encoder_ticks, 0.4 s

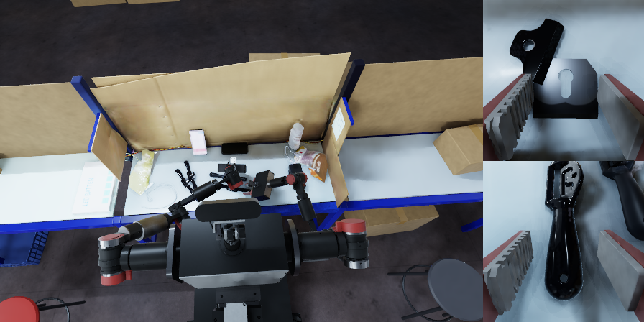R joints 117 -88 -102 -77 47 81 -60, 399 -65 27, 20 68 -71, 96 -28 0, 44. L joints -122 -119 148 -47 12 71 -60, 540 -2 15, 50 -5 -87, -10 -99 0, 43. Camera -181 -31 1321, 50 -1 -86, -6 -100 -2
3384,1052,882,1171,2584,2965,1366,44,663,694,3733,1516,2190,2851,1364,43

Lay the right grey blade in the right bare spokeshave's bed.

3379,1053,880,1183,2585,2952,1355,44,677,681,3713,1491,2216,2878,1380,38
